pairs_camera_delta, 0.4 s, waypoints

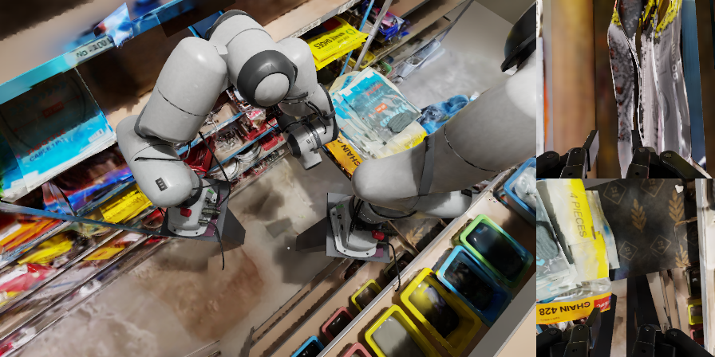R 752 -166 729, -23 42 88, 40 86 -31, 39. L 20 -342 954, -44 -84 31, -2 36 93, 38. Camera 887, 1 -33 -94

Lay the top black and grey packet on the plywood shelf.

R: position x=+0 y=+0 z=+0 grip=+1 | L: position x=+2 y=-4 z=-7 rotation rx=+1.4 ry=+0.8 rz=-0.3 grip=-1
